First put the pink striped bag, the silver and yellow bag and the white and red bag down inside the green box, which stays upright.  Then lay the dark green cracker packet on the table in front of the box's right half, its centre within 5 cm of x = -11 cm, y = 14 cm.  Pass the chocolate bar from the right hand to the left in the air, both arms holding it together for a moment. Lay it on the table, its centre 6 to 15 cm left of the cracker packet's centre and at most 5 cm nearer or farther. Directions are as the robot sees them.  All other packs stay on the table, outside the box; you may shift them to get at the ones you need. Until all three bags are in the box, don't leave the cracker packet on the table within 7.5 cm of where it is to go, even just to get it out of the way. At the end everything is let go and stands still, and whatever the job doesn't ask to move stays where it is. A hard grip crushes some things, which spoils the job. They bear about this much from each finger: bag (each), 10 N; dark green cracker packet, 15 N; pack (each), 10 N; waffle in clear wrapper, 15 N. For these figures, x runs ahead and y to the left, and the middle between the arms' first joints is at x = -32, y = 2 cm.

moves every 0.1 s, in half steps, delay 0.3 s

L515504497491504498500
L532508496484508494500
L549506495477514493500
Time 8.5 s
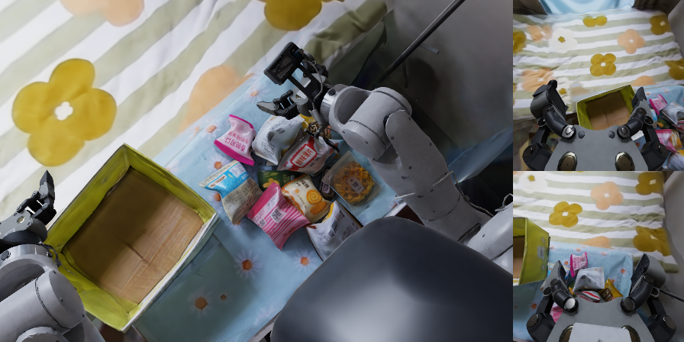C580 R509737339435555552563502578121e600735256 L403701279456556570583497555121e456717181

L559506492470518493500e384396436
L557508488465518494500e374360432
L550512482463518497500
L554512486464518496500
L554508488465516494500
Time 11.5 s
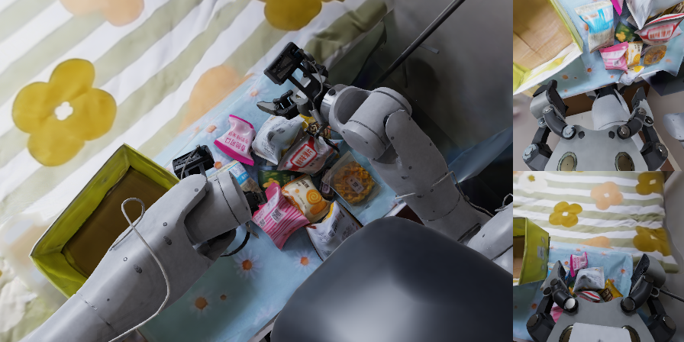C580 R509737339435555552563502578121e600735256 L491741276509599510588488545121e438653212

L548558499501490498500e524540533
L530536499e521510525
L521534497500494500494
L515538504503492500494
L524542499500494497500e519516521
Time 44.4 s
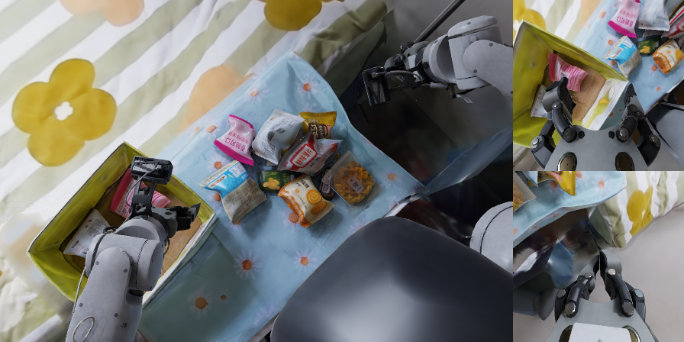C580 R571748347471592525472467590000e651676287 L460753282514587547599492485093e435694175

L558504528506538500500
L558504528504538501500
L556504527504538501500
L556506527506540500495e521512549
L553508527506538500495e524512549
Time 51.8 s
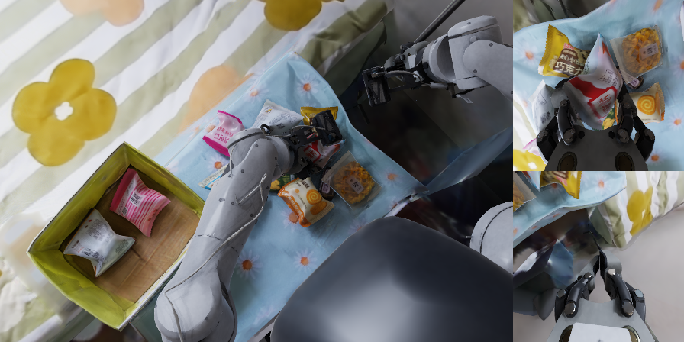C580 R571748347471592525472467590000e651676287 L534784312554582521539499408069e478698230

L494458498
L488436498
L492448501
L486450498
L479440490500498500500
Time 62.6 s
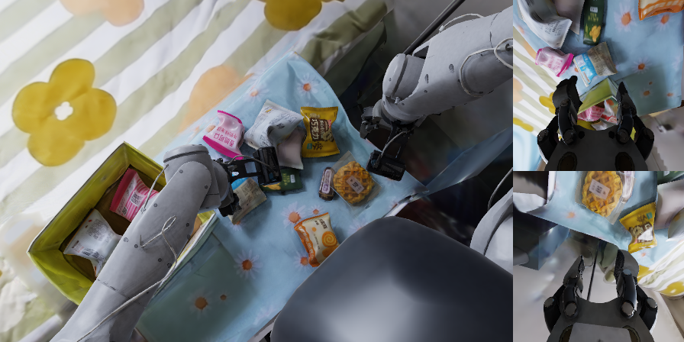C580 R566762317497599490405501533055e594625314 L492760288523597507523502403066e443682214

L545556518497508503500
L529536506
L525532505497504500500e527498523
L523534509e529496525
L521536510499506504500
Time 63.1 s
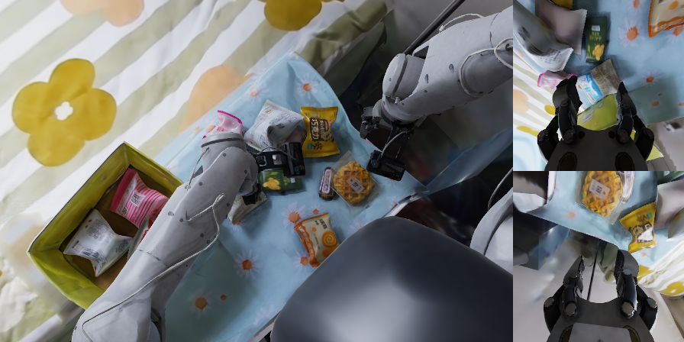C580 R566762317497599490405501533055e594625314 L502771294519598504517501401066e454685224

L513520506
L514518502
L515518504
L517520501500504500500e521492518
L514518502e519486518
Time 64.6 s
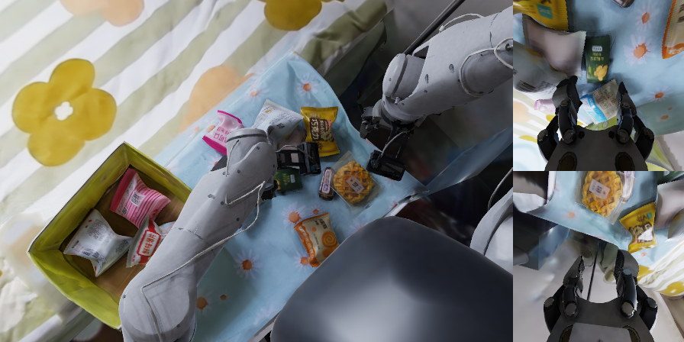C580 R566762317497599490405501533055e594625314 L510783297518598502512500401066e467686232

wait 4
L500504500
L502508501
L503514500500502500500
L505518497
L504516495
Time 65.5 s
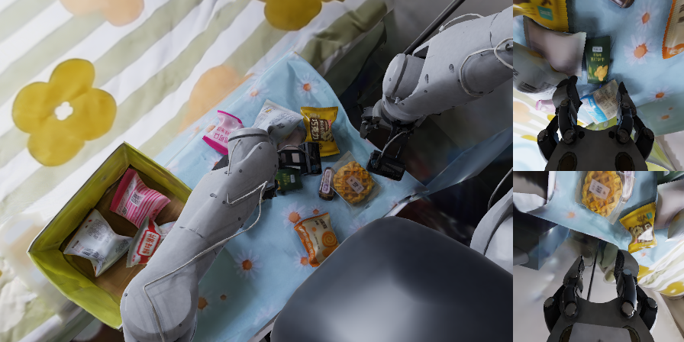C580 R566762317497599490405501533055e594625314 L510783298518598502512500401066e467685233

L504514495498502499500
L503516497e512496508
L503516497499502502500e512494508
L498514499
L500514500500502500500
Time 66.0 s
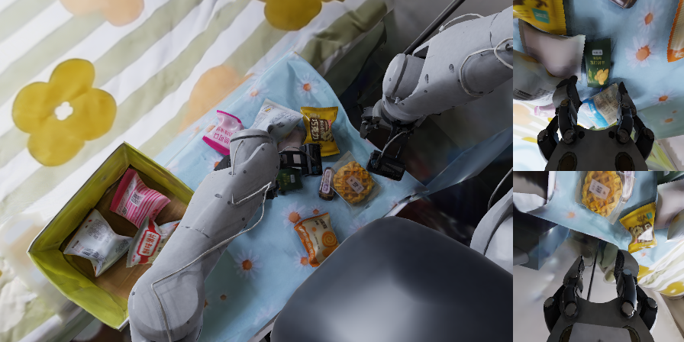C580 R566762317497599490405501533055e594625314 L511787297519598502510500401066e470687233

L501514498
L503514497500502500500
L503516497
L503516497
L500516497
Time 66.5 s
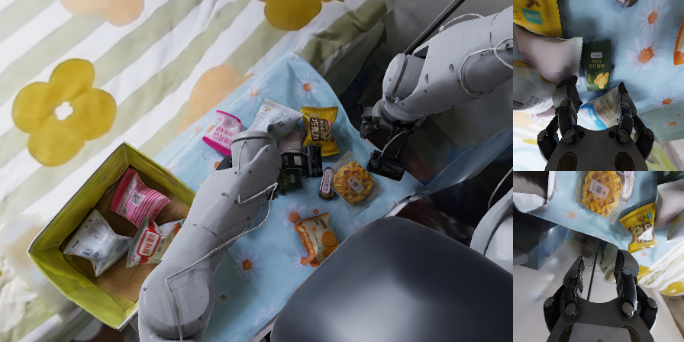C580 R566762317497599490405501533055e594625314 L512790298518598502509500400066e472687234

L501516496
L501516496
L501516498
L500516497
L501514496
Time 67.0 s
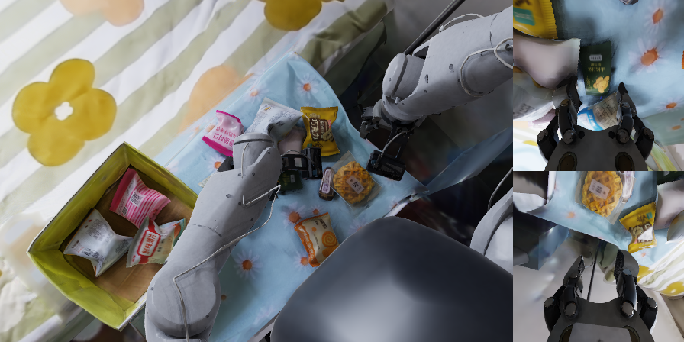C580 R566762317497599490405501533055e594625314 L512793298518598502508501400066e474689234

L501510496
L501508496
L500510497
L500510497e512500505
L500510497
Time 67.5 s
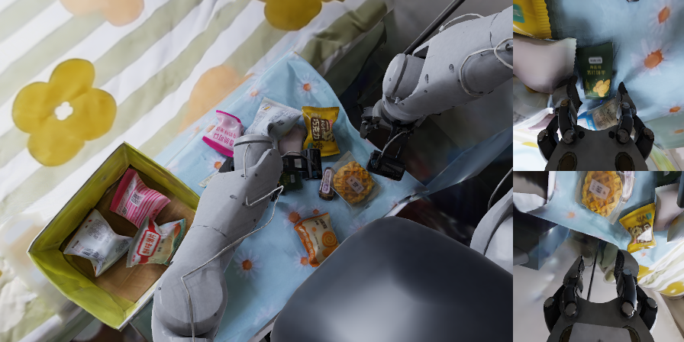C580 R566762317497599490405501533055e594625314 L512795298518598502508501400066e476691234

L497508500
L500500500
L500500500
hold
hold
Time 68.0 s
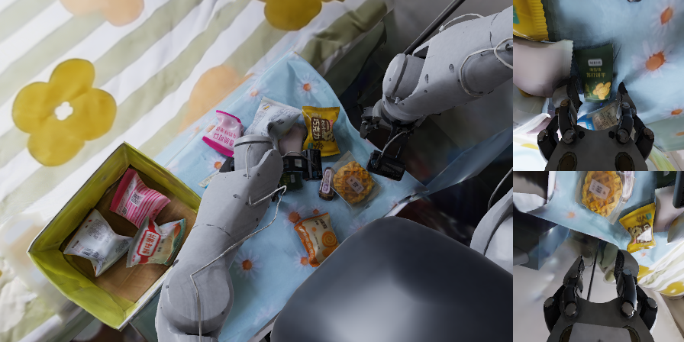C580 R566762317497599490405501533055e594625314 L513797298518598502508501400066e478691235

L501502498500500500495
L501502498500500500495
L501502498500500500491
L501502498500500500492
L500502500500500500494
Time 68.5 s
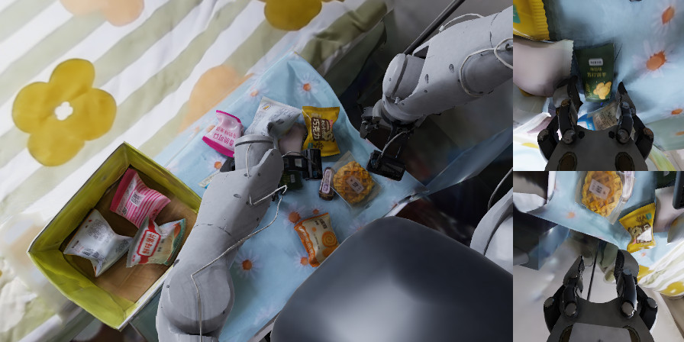C580 R566762317497599490405501533055e594625314 L512797298518598502508501400063e478691235

L497498500
hold
hold
L495498503
L495498503501500498495
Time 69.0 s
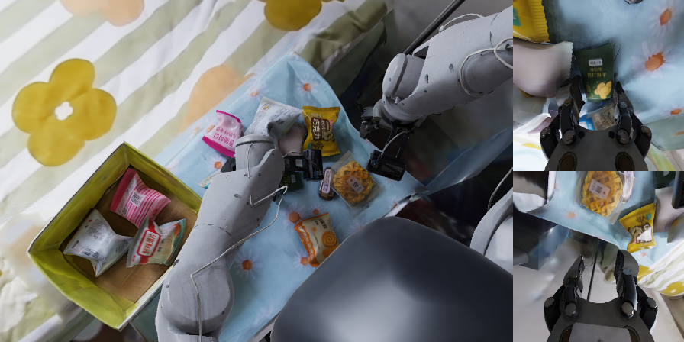C580 R566762317497599490405501533055e594625314 L513797298518598502508501400055e478691235

L496500502500500500495
L497500500500500500491
L503500500500500500491
L503500500500500500491
L500500500500500500491
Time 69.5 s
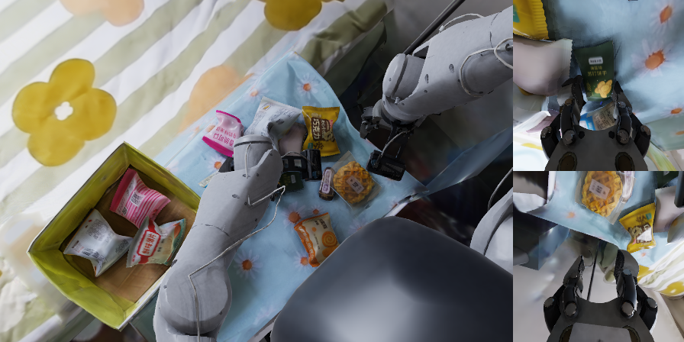C580 R566762317497599490405501533055e594625314 L512797298518598502508501400051e477690235

L502500501500500500491
L502500501500500500495
L501500498500500500495
L501500498500500500495
L500500500500500500506
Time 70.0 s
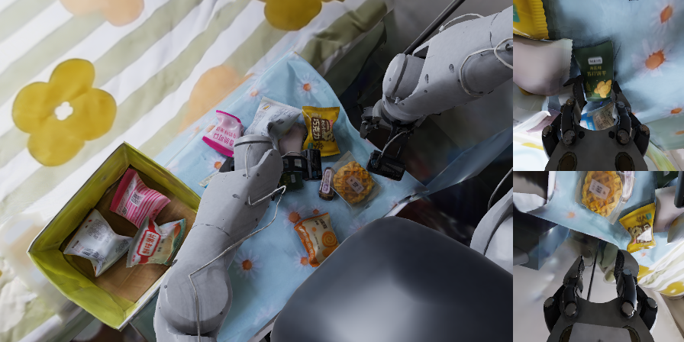C580 R566762317497599490405501533055e594625314 L512796298518598502508501400046e478690235

hold
hold
hold
hold
L501494496
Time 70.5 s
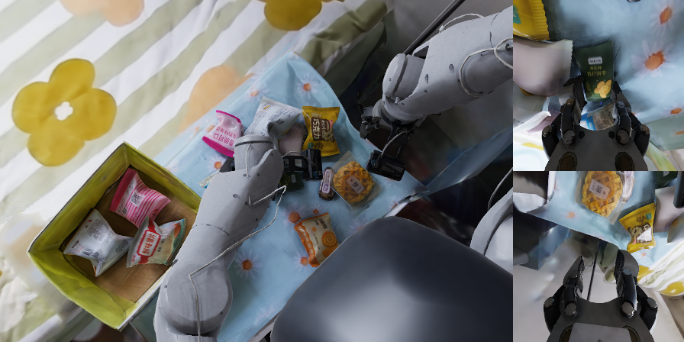C580 R566762317497599490405501533055e594625314 L512796298518598502508501400046e477690235

L501488493
L498462487
L496438480
L497444485
L492452472501496498500
L486454454500492500500
L487466466
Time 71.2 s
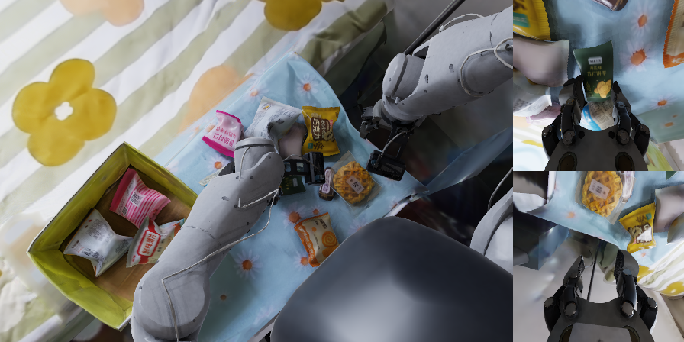C580 R566762317497599490405501533055e594625314 L513790294518598502508500400046e470686234

L487474463500494500500
L482472450500490500500
L474472438500490500500
L476472438500490500500
L475480434500488500500
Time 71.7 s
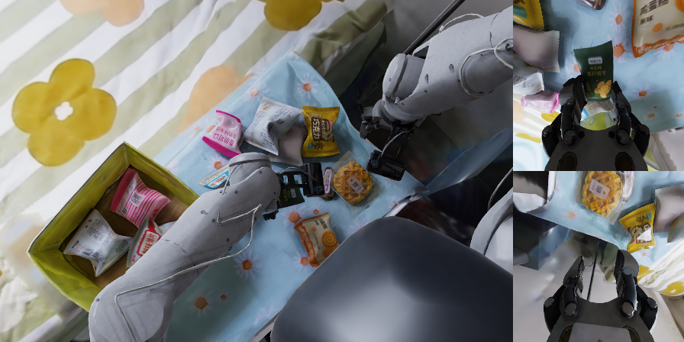C580 R566762317497599490405501533055e594625314 L510780285518598503514500401046e457679228

L472488431500488500500
L469498429497490500500
L467502430497492500500e458506441
R489502485500498500500 L466510435499492502500e462512439
R479506472500496500500 L470514433500492500500
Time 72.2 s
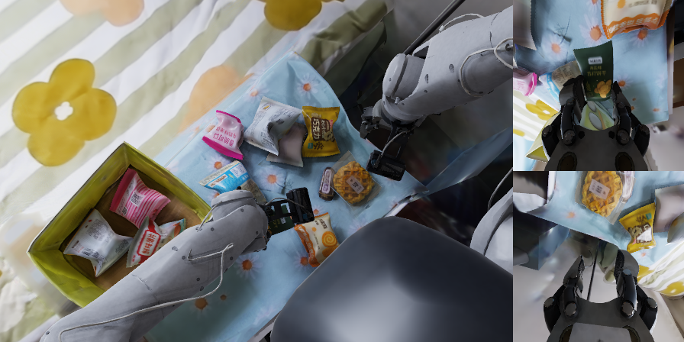C580 R566762317497599490405501533055e593625314 L504775269518598505525501403046e443674217

R468510452500492500500 L472516431498492499500
R464512443500490500500 L470518430498492499500
R461514435497490500500 L469520432497492500500
R463514435498490499500 L470520430497492500500
R462516436498488499500e469530515 L471528436498492499500
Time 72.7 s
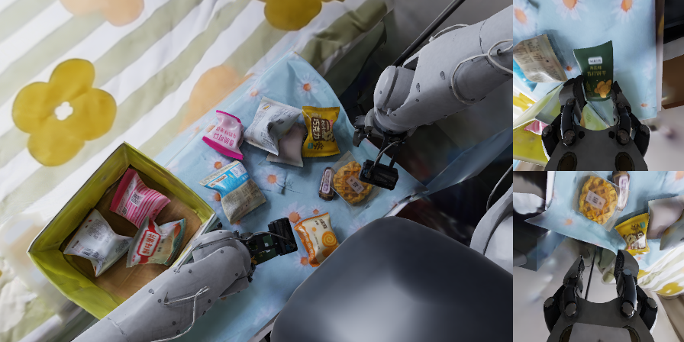C580 R561763312497600491405500530055e591627315 L496777253517598507531501405046e435675203

R461518435498488499500e466534516 L472536437498492499500e486516439
R461528438497492500500 L473548445e493524449
R464534441497492500500 L478554452
R481524463498494499500 L485536471
R484526476 L487534476
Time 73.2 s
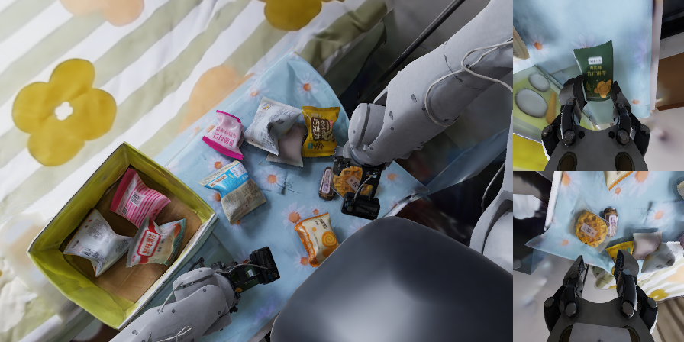C580 R551767298498600491403500523055e582633318 L488784239517598508537501407046e430677190

R481534482 L486538480
R483536477 L482542474
R493522484 L490524484
R493518489 L496510492
R491520492 L500502497
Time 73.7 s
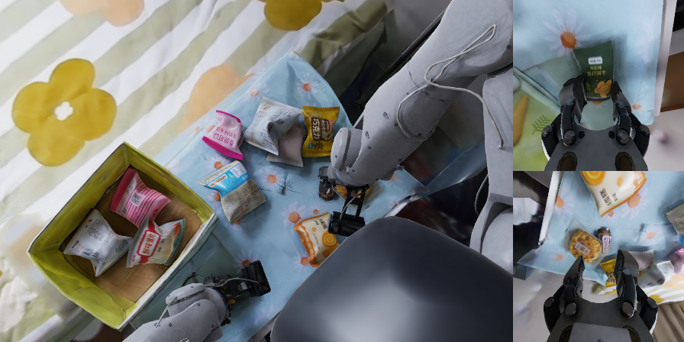C580 R545774291498600491402500520055e573641320 L484794233517598507537500407046e430680186

R492520491
R495518490
R494514492
R494514492e497520503
R494514492e497520503
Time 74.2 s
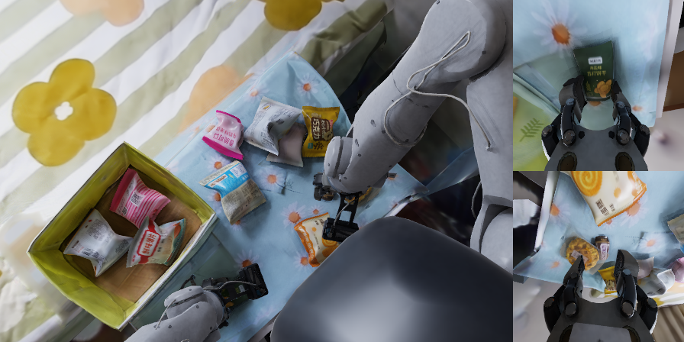C580 R543778288498600490402500520055e569646320 L484796231517598507538500407046e430681185

R496514492
R497508495
R497504497
hold
hold
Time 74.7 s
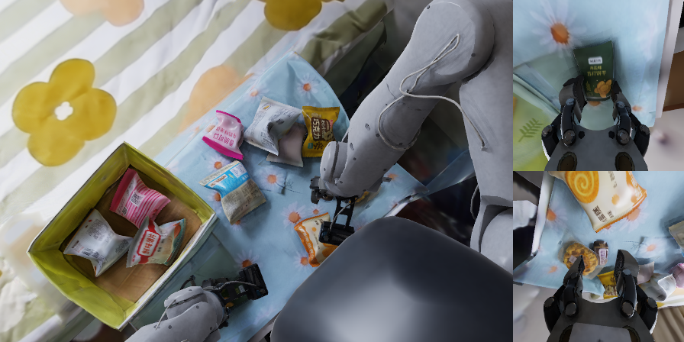C580 R542782287498600490402500520055e568650321 L483796231517598507538500407046e430681185

hold
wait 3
R501514496 L500500500500500500521
R499528492500498500500 L500500500500500500521
R500546487498496499500 L500500500500500500514
R499556486497494500500
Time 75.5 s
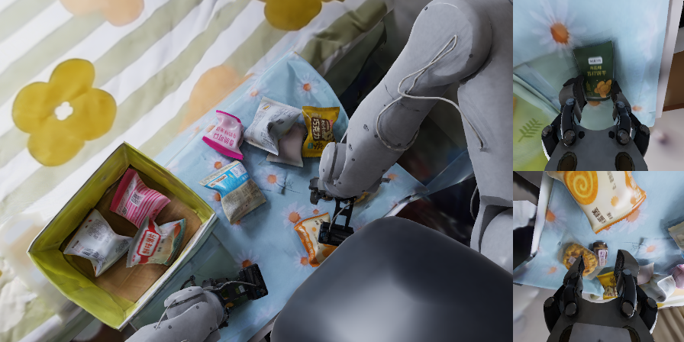C580 R542782287498600490402500520055e567651321 L483796231517598507538500407049e430681185

R501550490 L500474500
R504538495 L500448500
R504522508e480508493 L498430506
R504510517e482496493 L496424507
R505504528 L496424507
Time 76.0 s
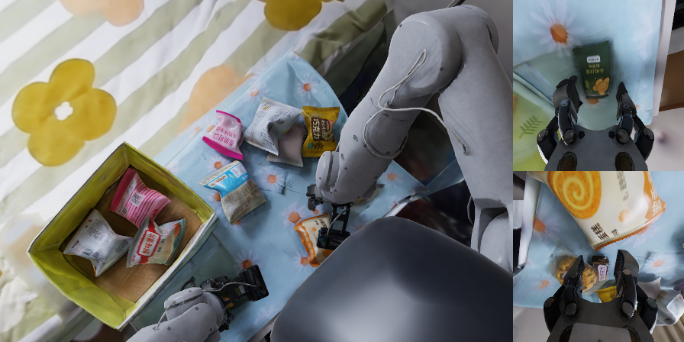C580 R541793285498599489401500517055e563660320 L484793230517598506538499408066e430680184

R502502528 L498430509
R503500524 L498440509
R503498521 L496450507e495484478
R503498518e490488494 L496460507e498490480
R501500517e485488493 L498468506
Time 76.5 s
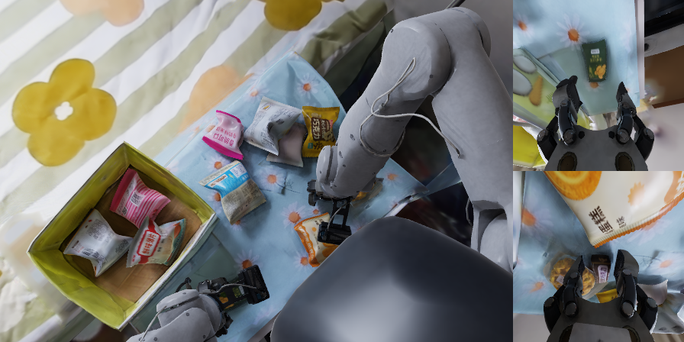C580 R542795288498599489401500516055e560660320 L484778230517598506538499408066e427671179

R501498514 L499474504
R499498510 L496482505
R501498511 L499492504
R503500515 L497496503
R503500521 L497496503
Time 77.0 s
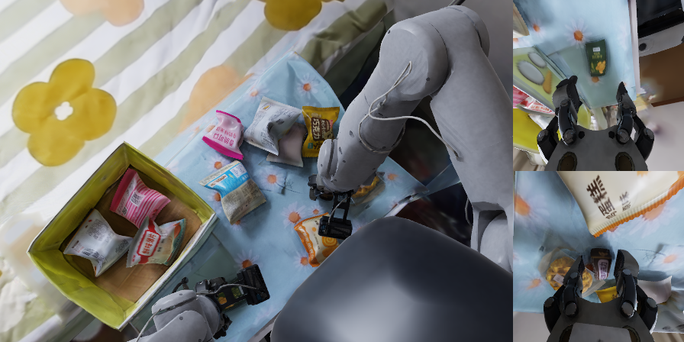C580 R543795291498599489401500517055e559659319 L484768231517598506538499408066e426668175

R503498521e494490498 L499498504
R503498521e493490496 L499498504
R501498514503500500495
R501498508503500500495
R499498504500500500491
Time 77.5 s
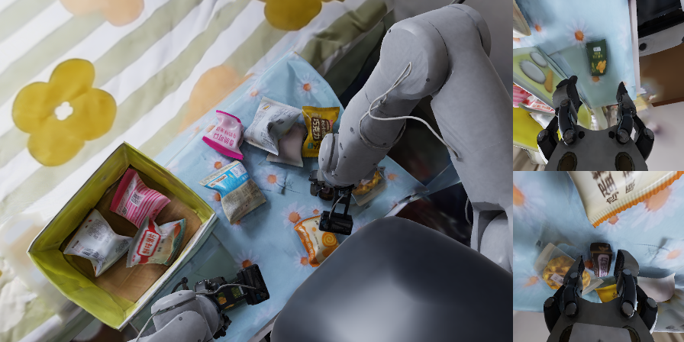C580 R543795293498599488401500517055e559658319 L484768231517598507538500408066e426667175

R500498503500500500491
R499498504500500500491
R500500503500500500493
hold
hold
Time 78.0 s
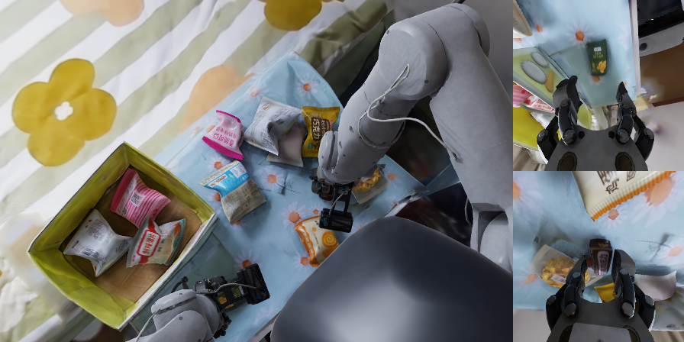C580 R543795295499599489401500517044e559657319 L484768231517598507538500407066e426667175

hold
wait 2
R500500500500500500495
R500500500500500500495
R500500500500500500491
R500500500500500500491
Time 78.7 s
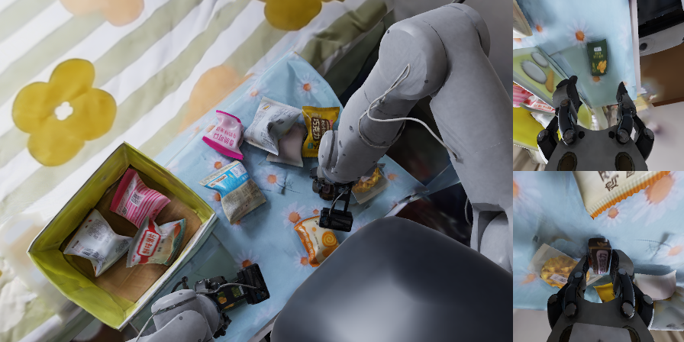C580 R543795295499599489401500517039e559657319 L484768231517598507538500407066e426667175

R500500500500500500491
R500500500500500500491
R500500500500500500495
R500500500500500500495
R500500500500500500495
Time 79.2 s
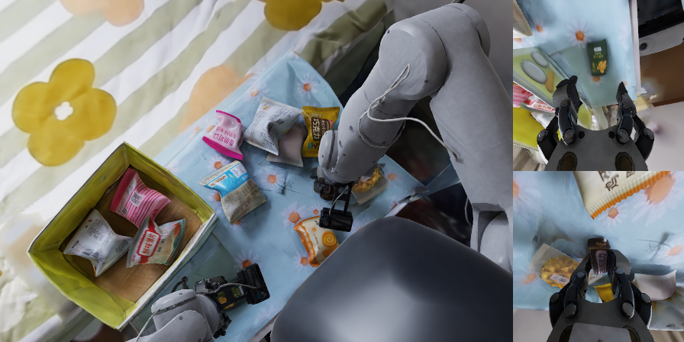C580 R543795295499599489401500517030e559657319 L484768231517598507538500407066e426667175

R500500500500500500506
hold
hold
R495494496 L502490504502496491500
R491488492 L504480508503492484500
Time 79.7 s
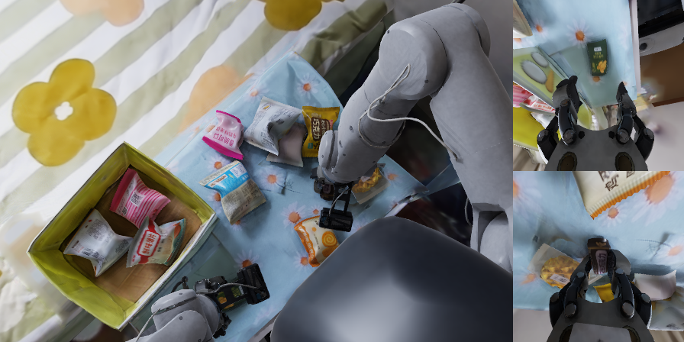C580 R543795295499599489401500517030e559657318 L484768231517598507538500407066e426667174

R477474481 L503470515505486475500
R468462473 L504464520506484468500
R468444476494498513500 L500466518506484471500
R476430482488496524500 L499470517506484474500
R488432490488498521500 L501476514505488478500
R485432490488500521500 L500478513504488480500
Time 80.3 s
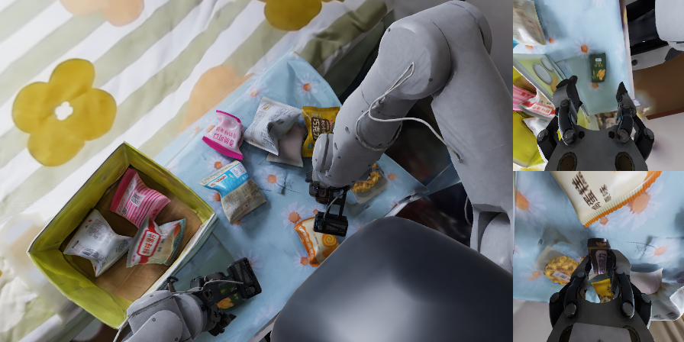C580 R539790292497599488401499517030e559653318 L486761234536593512545494411066e426665167

R481430489486498522500 L504476511504488477500
R482430490486498522500 L502476513504488477500
R478434489485498527500e577470505 L506474515505484473500
R475436484481498531500e584482506 L507470519506482468500
R475444484479500534500 L507470519504482467500
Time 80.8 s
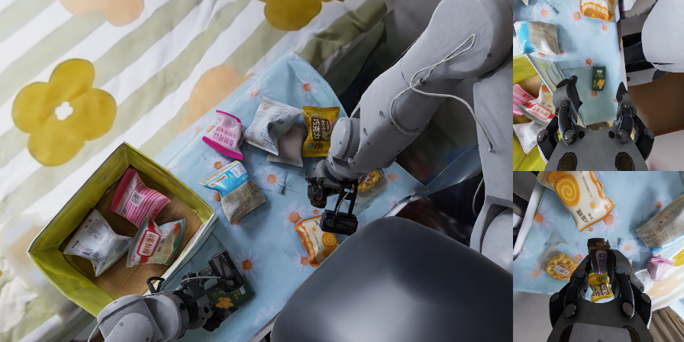C580 R535773288479595476403482515030e572641319 L487754238552583520552488415066e427664160

R478452486479498534500 L506472521506482465500
R478456486479498534500 L506476521506482465509
R473456488480498533500 L506480521504482467509
R473458488480498533500 L509480521506484465511
R472458487480498533500 L510480519506484465507
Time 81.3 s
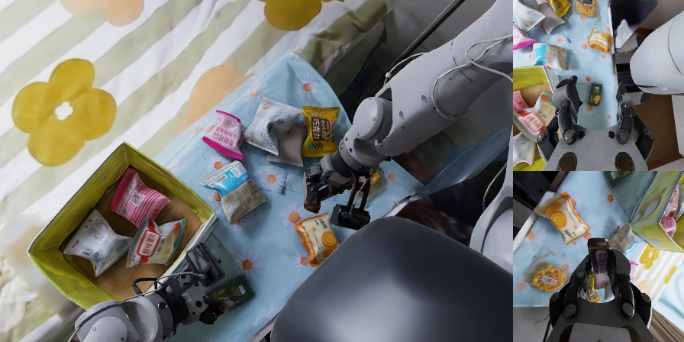C580 R529759284455579459411458517030e589638320 L489745244570563533558476422068e428666156

R475460484480498533500 L512482520504482467510
R473458482479498534500e539544507 L513482522506484465507
R473458482477498533500e533550507 L512484523504484464510
R472458484480498533500 L512486523504484464507
R473460482480498533500 L513484522506484465511
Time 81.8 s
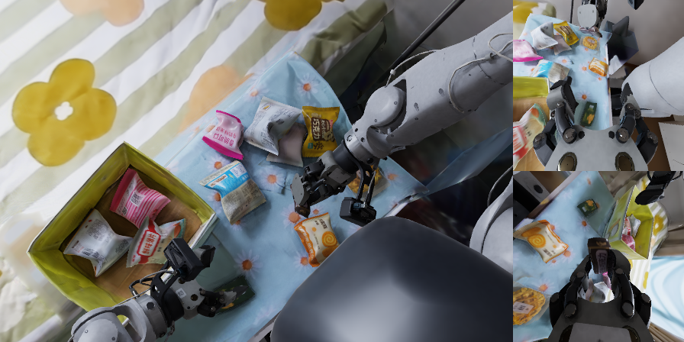C580 R522748280436553445427436523030e599644322 L491739250580537548560462430084e429670156

R474462481477496533500 L513484522504484467507
R471468478478496532500 L513484522504484467510
R471476478482498527500 L513484522504486467507
R483486480489498517500 L511492512502490479505
R484496481492498509500 L505500504499496492500
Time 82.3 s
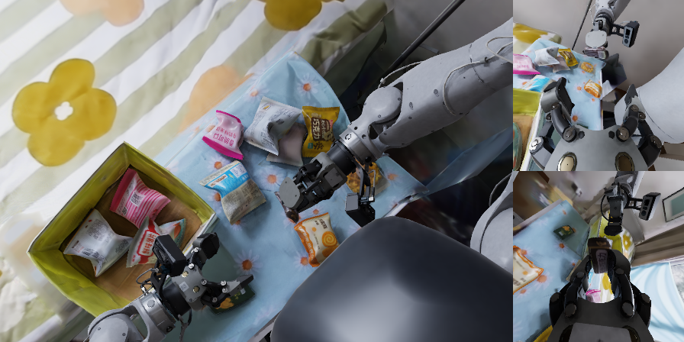C580 R515737275426520435448422535030e602656324 L493733256579509561556448436099e429676159

R481498482495498506500
R483498480495498506500
R486498486498498506500e462502505
R488500487496498505500e461500503
R489502485497496503500
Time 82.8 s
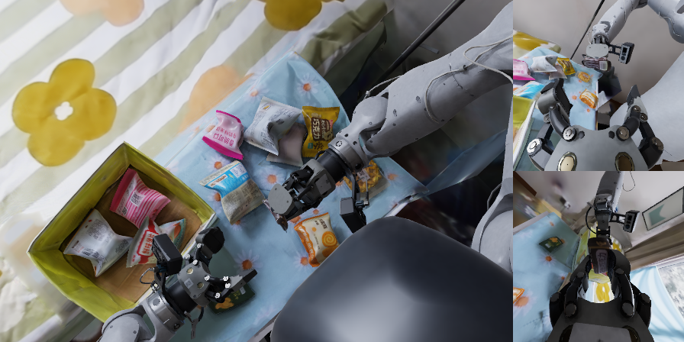C580 R510734271425505434458419541030e598663325 L494732259576499565553442438104e430680161

R490500487497498503500
R489498485498498506500
R492498491
R497500495e482496500
Re486494501
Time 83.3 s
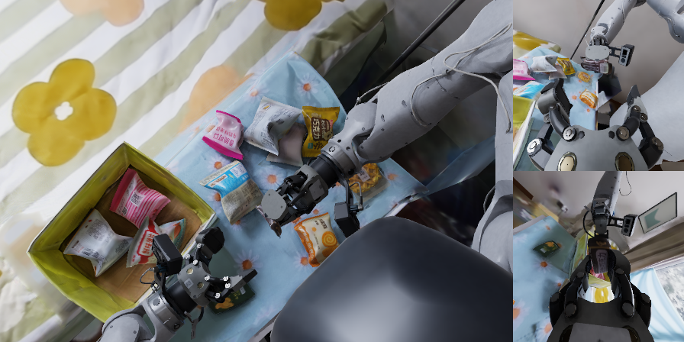C580 R507734269426501433461419542030e591664325 L494732259576499565552442438104e430680161

hold
hold
hold
hold
hold
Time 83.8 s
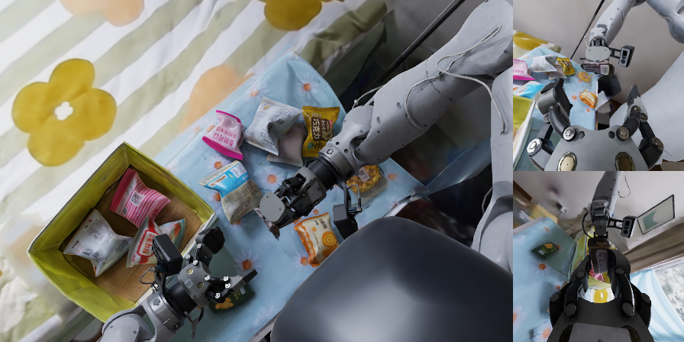C580 R506734268426499432461418543030e589665325 L494732259576499565552442438104e430680161

L511502509
L521502518
L535502530
L540502534
L529498522
L521498518
L522500521
L524498521
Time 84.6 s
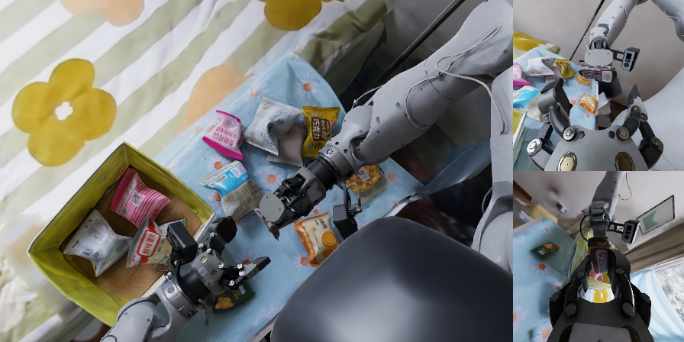C580 R506734268426499432461418543030e589665325 L500733264576499565553442438104e430683166

L512500513
L509500511
L509500511
L512498510
L509498511
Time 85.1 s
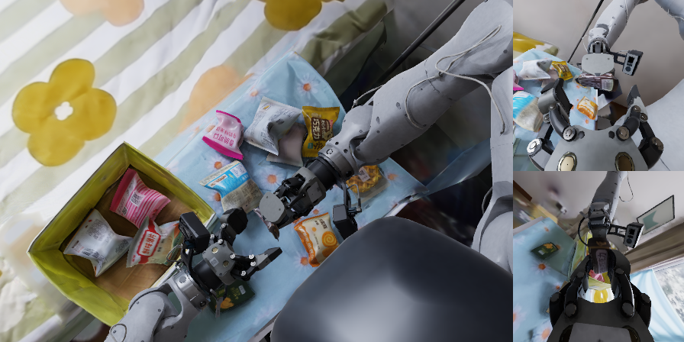C580 R506734268426499432461418543029e589665325 L505733268576499565552442438104e431685170

L511498512
L511500512
L506500508
L500500503502500501495
L499500502502500501495
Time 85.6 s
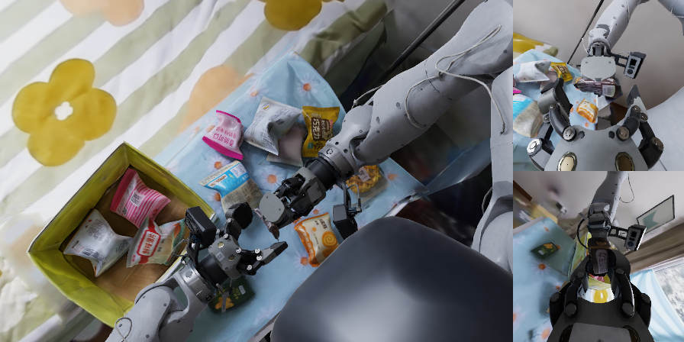C580 R506734268426499432461418543029e589665325 L508733271576499565552442438104e431686173

L499498502500498500492
L499498502500498500492
L500498500501500498492
L497500500500500500495
hold
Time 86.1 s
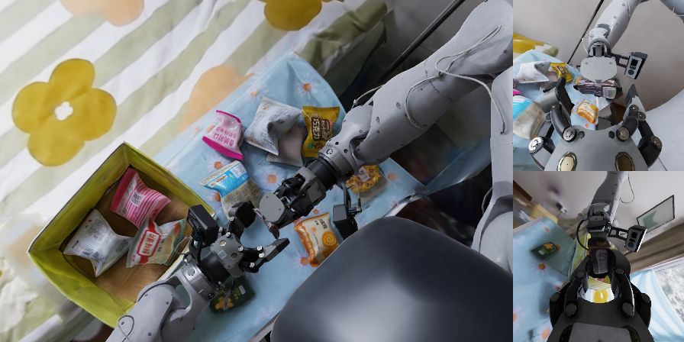C580 R506734268426499432461418543029e589665325 L509733271576499565553442438098e431687173

hold
hold
hold
L500498500500500500495
L500500500500500500495
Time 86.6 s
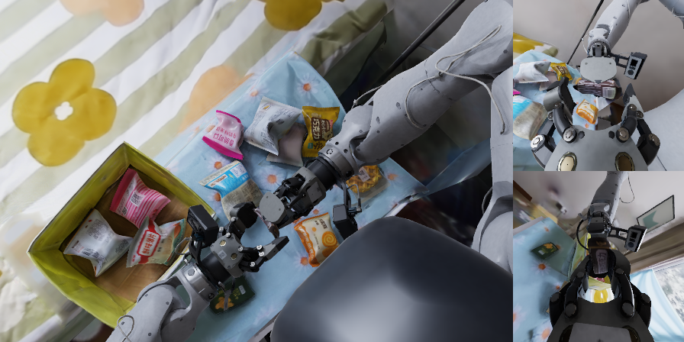C580 R506734268426499432461418543029e589665325 L509733271576499565552442438091e431687173

L500500500500500500492
L502500501500500500492
L503498500500500500492
L503498500500500500492
L503498500501500498495
L503498500501500498495
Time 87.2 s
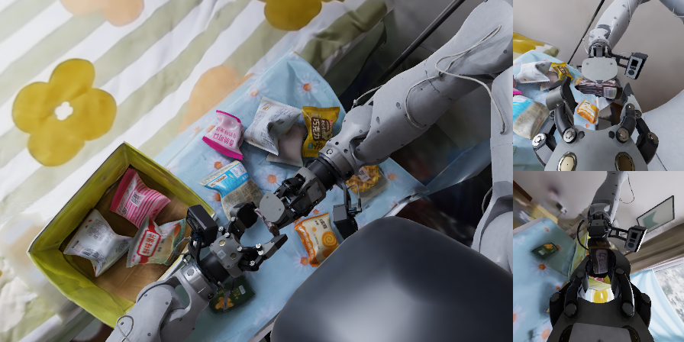C580 R506733268427499432461418543029e589665325 L508733271576499565553442438084e431687173

L503498500500500500506
hold
hold
hold
hold
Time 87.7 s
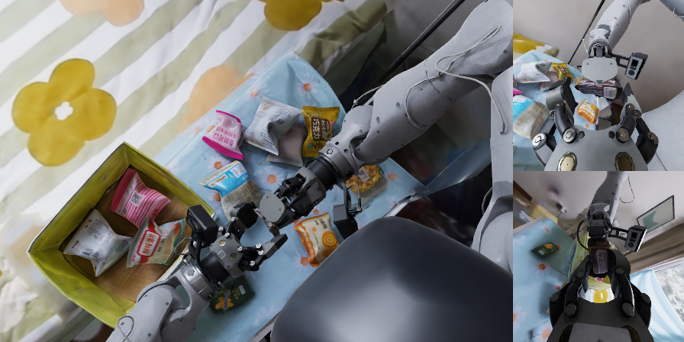C580 R506734268426499432461418543029e589665325 L508733271575499566553442438084e431687173

R500500500500502500529
R500500500500502500529
R503498497498500499520
R501498498498498499505 L497502500
hold
hold
